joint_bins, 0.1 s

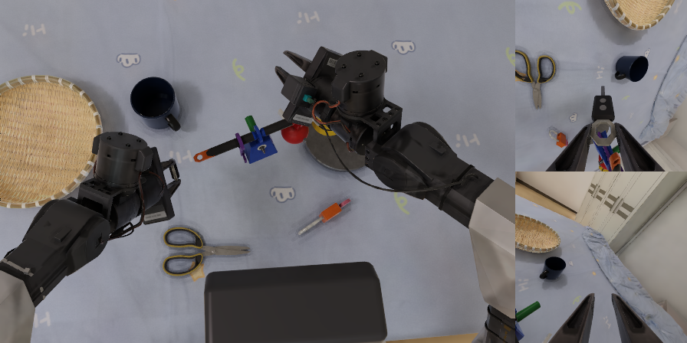R joints 38 109 -103 5 -10 -49, 494 -37 321, 76 46 -45, 64 -49 59, 23. L joints -27 90 -71 21 0 -119, 363 157 218, 45 -35 -82, 90 16 41, 28. Camera 168 32 1002, 23 -2 -97, -8 -100 0

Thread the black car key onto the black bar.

128 128 128 128 128 128 62 128 130 122 133 125 123 0
